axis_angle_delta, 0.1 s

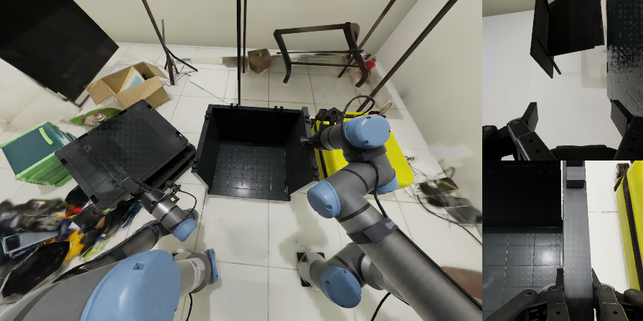R 541 -266 346, 47 -5 -88, -9 -100 1, 26. L 373 466 369, 61 78 16, 6 16 -99, 78. Camera 213 35 865, 42 0 -91, 0 -100 0

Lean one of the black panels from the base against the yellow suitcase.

right position: 0.0 -0.3 1.3; rotation: 0.47 -0.88 0.03 0.2; gripper: 0.0
left position: 0.0 0.0 0.0; rotation: 0.71 -0.21 0.67 0.1; gripper: 7.9
